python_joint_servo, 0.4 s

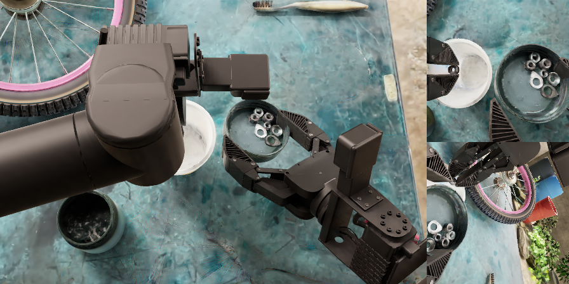R joints 29 -25 13 -125 -34 17 -2, 386 -98 133, 81 46 -36, 34 -87 -35, 91. L joints -64 17 -89 -101 -27 75 -84, 410 10 121, 2 0 -100, -99 15 -2, 15. Camera 149 -30 871, 29 -1 -96, -18 -98 -4
right.servo_j([0.511, -0.429, 0.229, -2.185, -0.591, 0.297, -0.028])
right.gripper.move(0.091)
left.servo_j([-1.110, 0.290, -1.559, -1.755, -0.463, 1.303, -1.463])
left.gripper.move(0.015)

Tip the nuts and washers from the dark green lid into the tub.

right.gripper.move(0.084)
left.servo_j([-1.015, 0.269, -1.542, -1.657, -0.456, 1.234, -1.370])
left.gripper.move(0.009)
